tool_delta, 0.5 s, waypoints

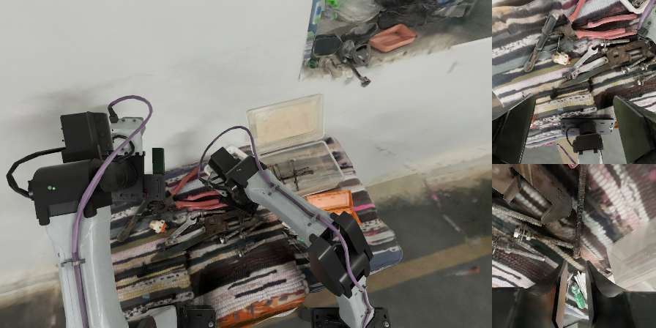R 6 800 248, -7 100 7, 45 -3 89, 20. L -235 567 224, -1 87 48, 100 2 -2, 87. Camera 875, -1 90 44, 100 1 0

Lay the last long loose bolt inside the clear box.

R501503559494507505499 L500500500
